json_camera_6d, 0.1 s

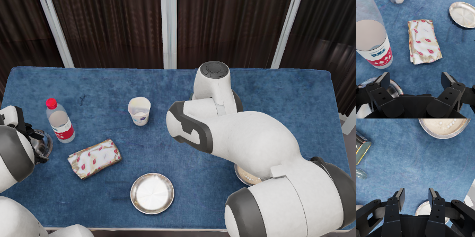R 71 65 1332, -5 56 83, 26 81 -53, 40. L -421 94 1381, 57 33 75, 34 74 -59, 85. Camera 1359, 0 -50 -87
{"right": {"position": [0.071, 0.065, 1.332], "rotation": [0.965, -0.188, 0.182, 0.257, 0.808, -0.530], "gripper": 0.040}, "left": {"position": [-0.421, 0.094, 1.381], "rotation": [0.748, -0.590, -0.304, 0.341, 0.735, -0.586], "gripper": 0.085}}

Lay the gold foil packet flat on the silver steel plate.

{"right": {"position": [0.026, 0.059, 1.357], "rotation": [0.962, -0.180, 0.206, 0.266, 0.794, -0.546], "gripper": 0.040}, "left": {"position": [-0.406, 0.110, 1.368], "rotation": [0.805, -0.566, -0.176, 0.377, 0.718, -0.585], "gripper": 0.085}}
